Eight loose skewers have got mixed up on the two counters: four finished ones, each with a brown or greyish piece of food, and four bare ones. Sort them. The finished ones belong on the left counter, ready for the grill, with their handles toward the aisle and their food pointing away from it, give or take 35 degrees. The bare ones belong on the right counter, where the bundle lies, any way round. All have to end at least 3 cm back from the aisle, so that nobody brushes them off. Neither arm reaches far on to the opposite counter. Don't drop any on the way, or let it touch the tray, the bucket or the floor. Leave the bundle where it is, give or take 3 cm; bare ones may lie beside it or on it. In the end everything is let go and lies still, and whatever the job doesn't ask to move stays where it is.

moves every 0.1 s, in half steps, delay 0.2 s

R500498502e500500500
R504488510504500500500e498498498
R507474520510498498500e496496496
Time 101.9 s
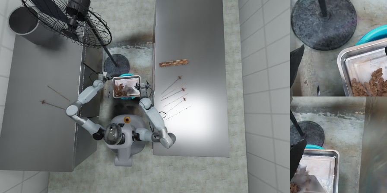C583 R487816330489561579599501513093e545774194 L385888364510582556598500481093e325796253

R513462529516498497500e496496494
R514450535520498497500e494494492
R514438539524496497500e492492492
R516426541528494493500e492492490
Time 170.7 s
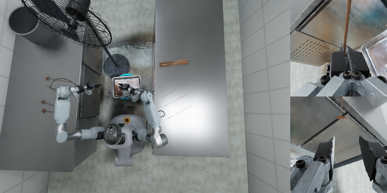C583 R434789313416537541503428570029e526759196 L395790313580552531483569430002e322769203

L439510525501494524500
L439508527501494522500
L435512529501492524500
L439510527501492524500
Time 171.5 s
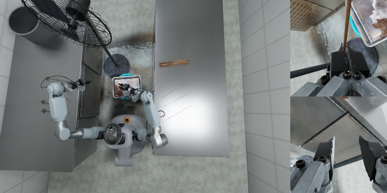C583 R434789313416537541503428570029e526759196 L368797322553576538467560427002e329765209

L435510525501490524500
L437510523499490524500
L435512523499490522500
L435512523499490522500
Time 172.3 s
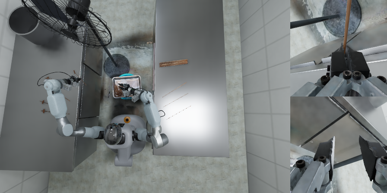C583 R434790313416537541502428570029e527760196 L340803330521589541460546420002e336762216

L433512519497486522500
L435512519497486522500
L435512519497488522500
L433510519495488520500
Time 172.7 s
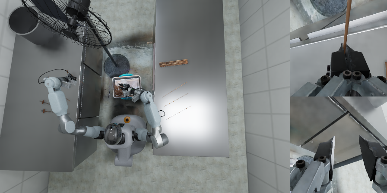C583 R434790313416537541502428570029e527760196 L326807334503592539462537415002e339762221

L433510519495486520500
L433510517495486522500
L437510519495486522500
L435510519495486520500
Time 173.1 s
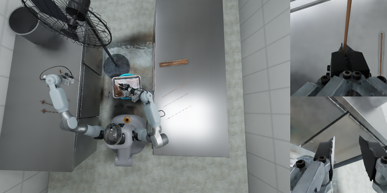C583 R434790313416537541502428570029e527760196 L312810337486593534465528411002e343763228

L433510519495486520500
L433510519495488518500e522516549
L437512521495490516500e518522551
L431510519495490516500
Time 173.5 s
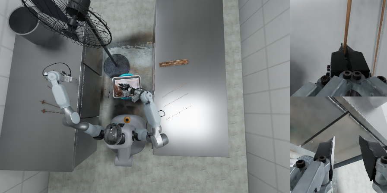C583 R434790313416537541502428570029e527760196 L298814340471591528470519406002e345766236

L459502512498494510500
L461508512500496506500
L445518514
L443526511500496504500
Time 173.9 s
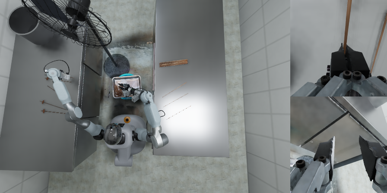C583 R434790313416537541502428570029e527760196 L289816342463590524473514405002e346770244

L456526510
L469532513
L480536505
L492534500
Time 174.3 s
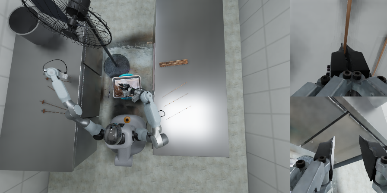C583 R434790313416537541502428570029e527760196 L278823345460589524475514404002e343775248

L502518500500500500512
L500504500500500500512
L500502502500500500509
hold
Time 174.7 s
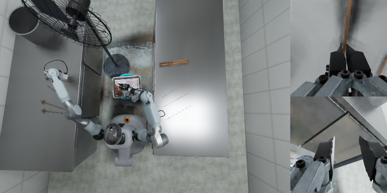C583 R434790313416537541502428570029e527760196 L277827345460589523475514404010e342775248

hold
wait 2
L502494500
L502486500
L500470500
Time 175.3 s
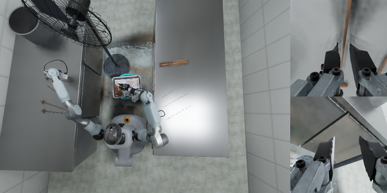C583 R434790313416537541502428570029e527760196 L277827345460589523475514404013e342775248

L498454502
L505450484502500500505
L514452465502502500505
L523466445502504500507
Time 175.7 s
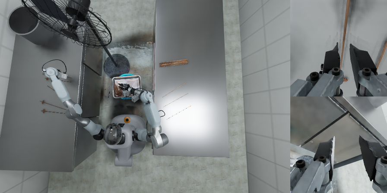C583 R434790313416537541502428570029e527760196 L278821343461589523475513404014e343774246

L531482437504508500500
L533492435502508500500
L531498433500508498500
L533498433502510498500
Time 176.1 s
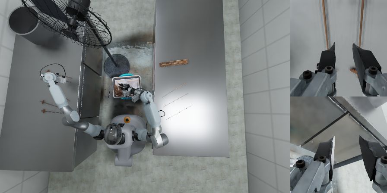C583 R434790313416537541502428570029e527760196 L282816332462589527471516406021e343764231

L529494433504510498500
L531494431502512500507
L531496431502512500507
L531496433504510498505
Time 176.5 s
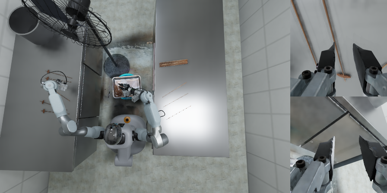C583 R434790313416537541502428570029e527760196 L287815320466589531466519408022e343758214

L529496431504510498505
L529496431502510500500e480510405
L529496433502510500500e474518409
L531500435504512496505
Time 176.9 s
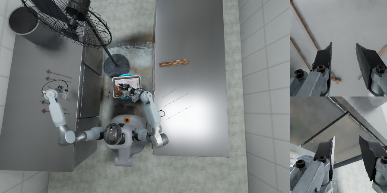C583 R434790313416537541502428570029e527760196 L292815306469588535459521411029e342757196

L529500433504510498500
L527500433504510498500
L527500435504510498500e486532417
L523496439504508498500e483536425
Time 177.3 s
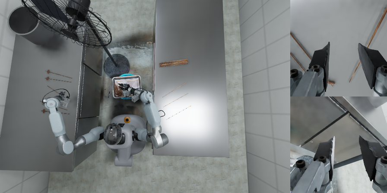C583 R434790313416537541502428570029e527760196 L298814293473588540453524415034e339761178

L522500451502508498500
L516500461502506500500
L512500466502504500506
L509498470502502500506
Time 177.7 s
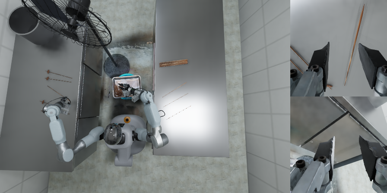C583 R434790313416537541502428570029e527760196 L303814281477587544448527419035e337766164

L507496476
L505496480
L503496482
L503494482
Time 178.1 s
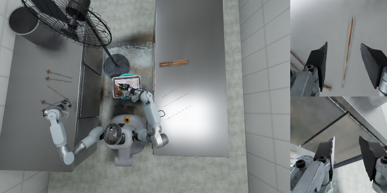C583 R434790313416537541502428570029e527760196 L305815277478587545447528420040e337769158

L503494482e499510484
L503494482e499512484
L504496492
hold
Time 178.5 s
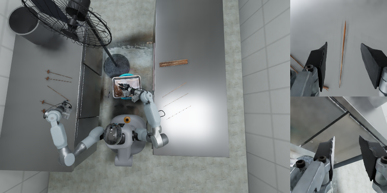C583 R434790313416537541502428570029e527760196 L306814273477587544447527420040e338770156

hold
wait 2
L488508509500500500495
L475516521500500500495
L471522527500500500490
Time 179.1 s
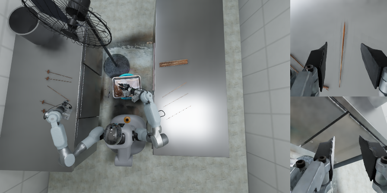C583 R434790313416537541502428570029e527760196 L305814274477587544447527420039e337771156

L471520527500500500493
L471520527500498498490
L471520527502498498493
L471518525502500500490
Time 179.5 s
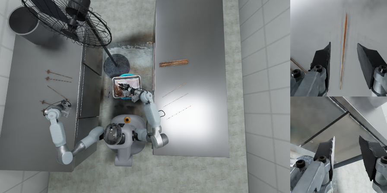C583 R434790313416537541502428570029e527760196 L300819279477587544447527420029e333771160

L477516521500500500493
L481510517500498500495e473512517
L488512509e476516507
L496514504
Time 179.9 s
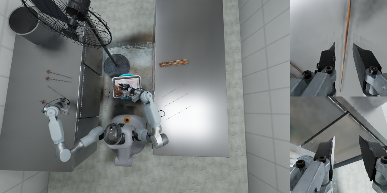C583 R434790313416537541502428570029e527760196 L295823283477587544447527419019e329772164

L500512502
L502514500
L500514500
L500516500
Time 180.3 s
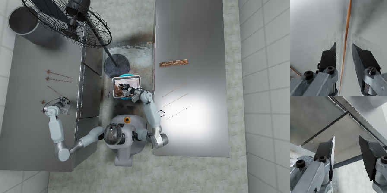C583 R434790313416537541502428570029e527760196 L294825284476586544448527419019e326774164

L500514500
L500510500e488510499
L500510500e490508502
L502510500
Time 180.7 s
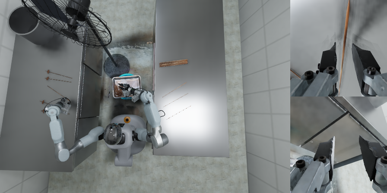C583 R434790313416537541502428570029e527760196 L294826284476586545448528419018e325775164

L502510500
L502510500
L502510500
L502508498
L502508498
L502508500
L502508500
L502508498
L502508498
L502508500
L500508498498502498482
L500508496498502498482
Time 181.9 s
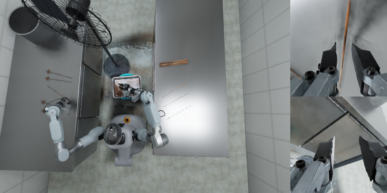C583 R434790313416537541502428570029e527760196 L294826284476586545448528419018e325776164

L500506498498500500490
hold
L523492483
L545480468
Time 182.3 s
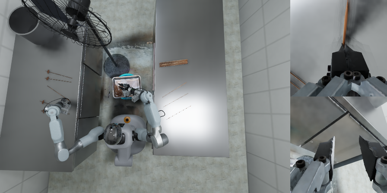C583 R434790313416537541502428570029e527760196 L294827284477586545447528420001e325776163

L535482476
L535488476
L550496464
L556494460
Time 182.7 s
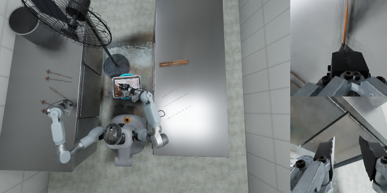C583 R434790313416537541502428570029e527760196 L302825279478587544447527419001e328775159

L556496460
L558496461e554494456
L558496461e560494457
L558498461
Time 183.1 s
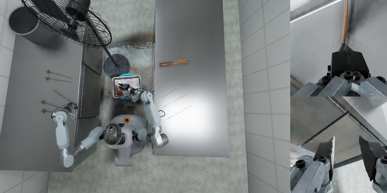C583 R434790313416537541502428570029e527760196 L313825272478587544448527419001e335775152

L558498461
L554498462
L552498464e552508462
L552498464e550510462
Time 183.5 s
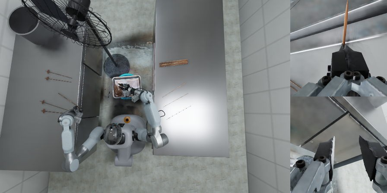C583 R434790313416537541502428570029e527760196 L327826263478587544447527419001e345776143

L529498479502500502514
L506498494502500502510
L500510500502498502507
L500524504
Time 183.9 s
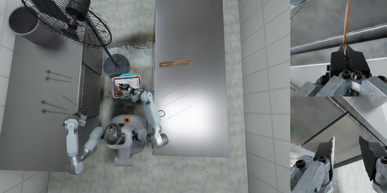C583 R434790313416537541502428570029e527760196 L334826258478587544447527420009e350777138

L500518502500500500490
L500506500500500500490
L500498502500500500495
hold
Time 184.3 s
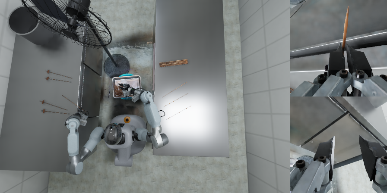C583 R434790313416537541502428570029e527760196 L334830259477587544447527419002e350777138

L500480502
L498464500
L496440502
L496426502
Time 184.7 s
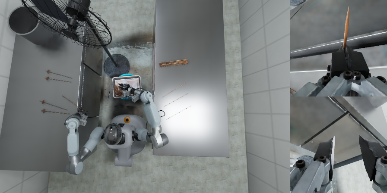C583 R434790313416537541502428570029e527760196 L335828259478587544447527419002e351777139

L496448504
L496478504
L498494500
L498494500
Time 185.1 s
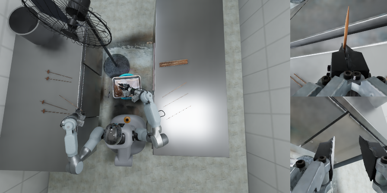C583 R434790313416537541502428570029e527760196 L334819259478587544447527420002e352775140

L500496500
hold
hold
hold
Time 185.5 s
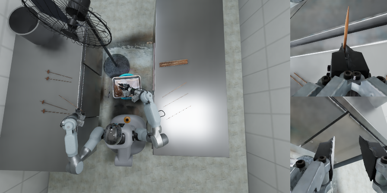C583 R434790313416537541502428570029e527760196 L334818259477587544447527419002e353773141

hold
L524480511
L549462524
L568446535502502490500
L578438540503504478500
L574434541505508470500
L572436541506510466500e470482543
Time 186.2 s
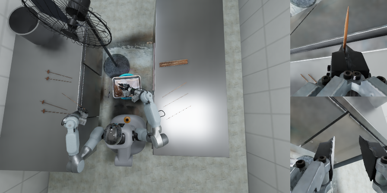C583 R434790313416537541502428570029e527760196 L346810264483588544448531420002e355769145

L570442539504510462500
L570444539504510462500
L564452535504508466500
L557460531501508470500
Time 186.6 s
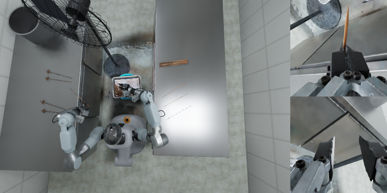C583 R434790313416537541502428570029e527760196 L364797273512587547453547425002e351764155

L545472524501508476500
L547478526501508476500
L559478529501508470500
L549482524501506476500
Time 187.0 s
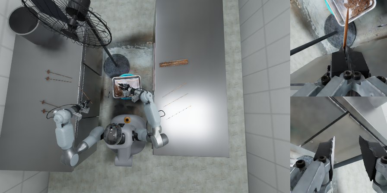C583 R434790313416537541502428570029e527760196 L374791277529584547458555428002e347763161

L549490524499506476500e485496525
L561496529499510470500
L545502524499508476500
L547506522499508476500
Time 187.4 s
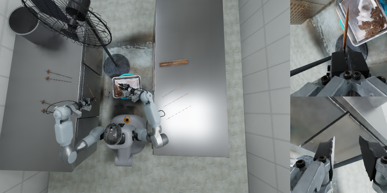C583 R434790313416537541502428570029e527760196 L388787284550574545467564430002e343762167

L561502527499510470500
L545508520497508476500
L547502520497508476500
L561494525497510470500
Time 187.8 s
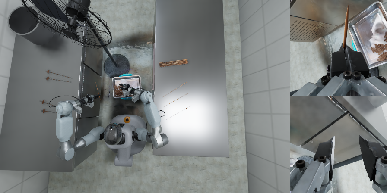C583 R434790313416537541502428570029e527760196 L398788289564565541475568431002e338762174

L545502518497508478500
L545500518497508476500
L559490525497510468500
L541502518495506478500
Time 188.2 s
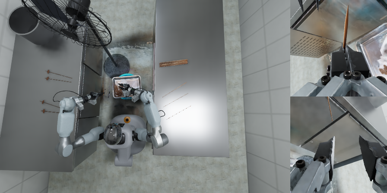C583 R434790313416537541502428570029e527760196 L409785294577551537484572433002e334762181

L541498516497506482500
L549488520499508478500e476510545
L545496522497506478500e474512547
L531498513499504486500
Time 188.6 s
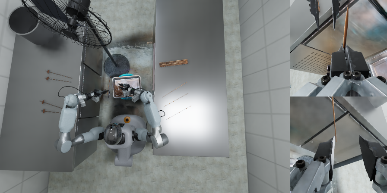C583 R434790313416537541502428570029e527760196 L419784299587539532493573432002e332763188

L526498507498504492500
L524494509498502494500
L520494511
L518494509e493504516
